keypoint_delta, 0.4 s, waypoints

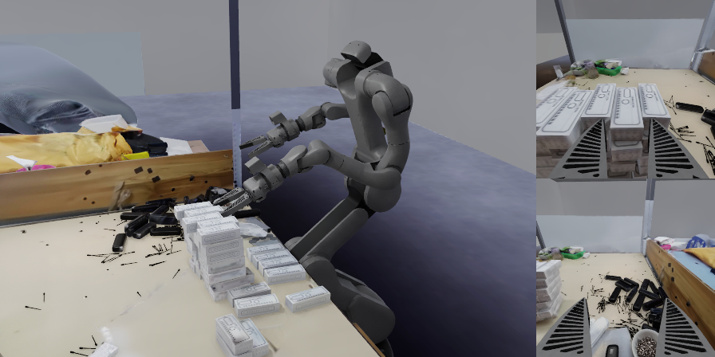R -91 624 2040, -88 36 -31, -33 0 94, 119. L -162 696 1599, -83 42 -37, -41 -1 91, 71. Camera 921, 0 34 94, 100 0 0

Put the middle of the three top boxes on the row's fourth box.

R500500500499500504501500496 L496502499503501493499499503
